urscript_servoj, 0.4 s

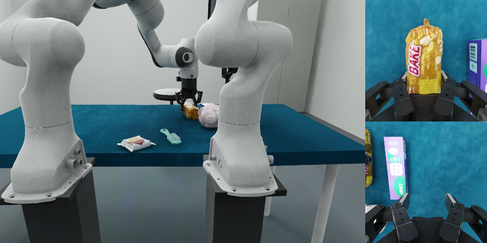R joints 18 16 -32 -122 12 135 -87, 553 -378 156, 0 0 -100, 35 -94 0, 62. L joints -29 44 -9 -94 9 137 -100, 553 -157 34, 0 0 -100, 22 -97 0, 50. Camera -626 -64 339, 95 -5 -30, -5 -100 0
servoj([0.3094, 0.2755, -0.5541, -2.1349, 0.2032, 2.3592, -1.5099]) # right
rq_move(68) # right
servoj([-0.5062, 0.7628, -0.1544, -1.6353, 0.1617, 2.3874, -1.7403]) # left
rq_move(105) # left

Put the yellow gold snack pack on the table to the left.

servoj([-0.4965, 0.6728, -0.1670, -1.6560, 0.1464, 2.3158, -1.7307]) # left
